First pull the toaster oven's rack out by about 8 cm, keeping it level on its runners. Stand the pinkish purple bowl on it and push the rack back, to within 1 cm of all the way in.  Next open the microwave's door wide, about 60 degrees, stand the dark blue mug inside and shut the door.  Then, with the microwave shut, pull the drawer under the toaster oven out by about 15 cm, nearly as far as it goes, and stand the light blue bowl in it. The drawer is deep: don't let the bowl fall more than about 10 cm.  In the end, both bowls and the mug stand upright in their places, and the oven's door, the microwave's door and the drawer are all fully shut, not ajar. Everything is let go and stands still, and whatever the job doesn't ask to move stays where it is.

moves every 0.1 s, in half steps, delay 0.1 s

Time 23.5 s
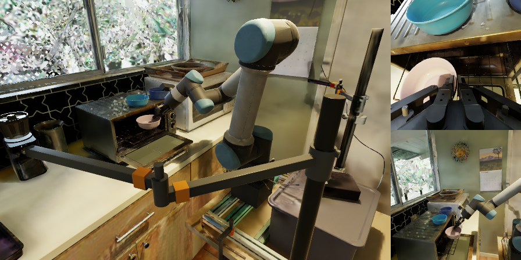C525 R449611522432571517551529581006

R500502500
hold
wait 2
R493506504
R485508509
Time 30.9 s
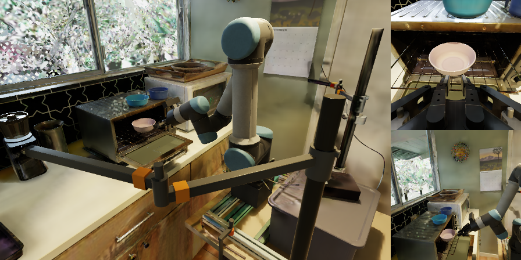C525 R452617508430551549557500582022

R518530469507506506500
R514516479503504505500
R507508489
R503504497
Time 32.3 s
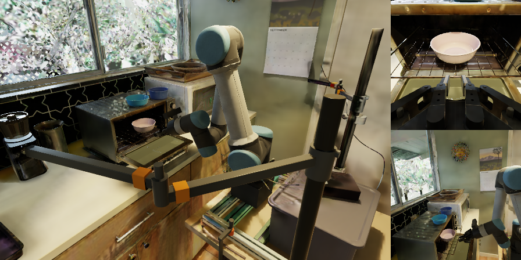C525 R452625505430547554561500579022

R474500522
R474500522
R474500522
R474502520
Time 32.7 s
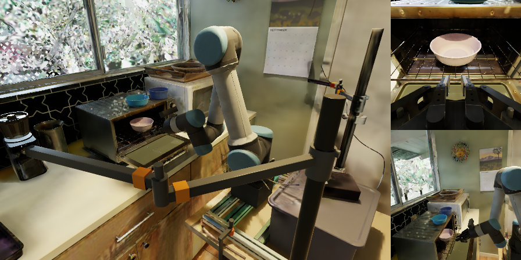C525 R447625509430547554561500579022

R474502520
R474502522
R474500522
R476502521
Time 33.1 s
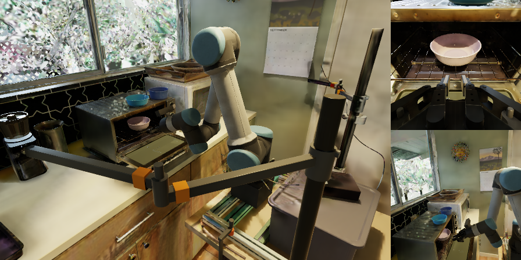C525 R442625513430547554561500579022

R479502517
R483502516
R484502515
R484502515
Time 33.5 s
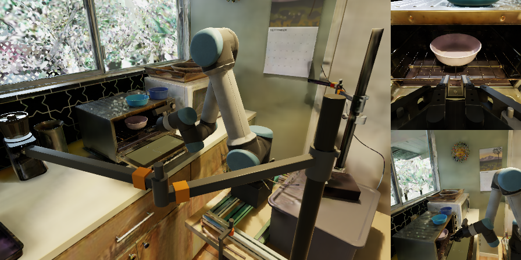C525 R439625515430547554561500579022

R484502513
R487502511
R489502512
R489502512
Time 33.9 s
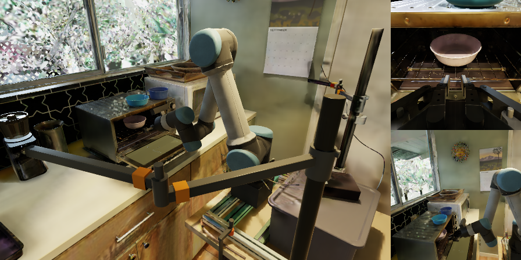C525 R436625517430547554561500579022

R492502508
R492502508
R494502509
R492502508
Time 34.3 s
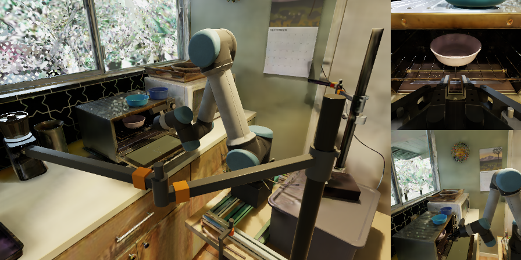C525 R435625518430547554561500579022

R494502507
R494502507
R494500507
R494502507
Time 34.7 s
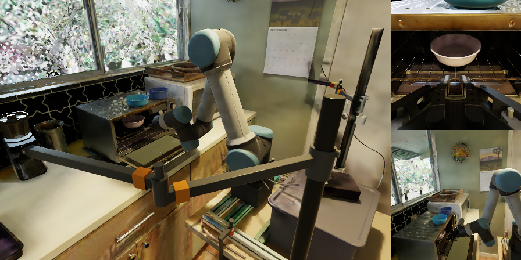C525 R434625519430547554561500579022

R495502505
R495502505
R494500507
R494500507
